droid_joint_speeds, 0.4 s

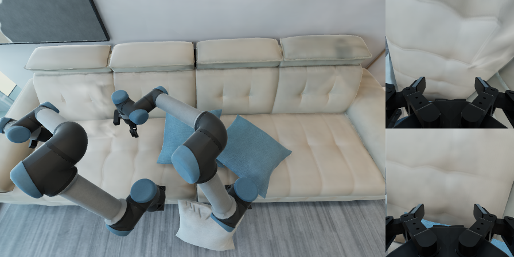R joints -133 -61 76 -104 -88 -52, 357 348 631, -4 1 -100, 99 16 -3, 85. L joints -125 -62 80 -86 -113 -48, 296 751 618, 13 -50 -86, 95 31 -3, 85. Camera -186 -12 1516, 53 2 -85, -1 -100 -3

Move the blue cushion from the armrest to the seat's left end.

[-0.15, -0.54, 0.62, 0.08, -0.25, 0.00, 0.00, -0.39, -0.20, 0.08, 0.37, -0.23, 0.12, 0.00]
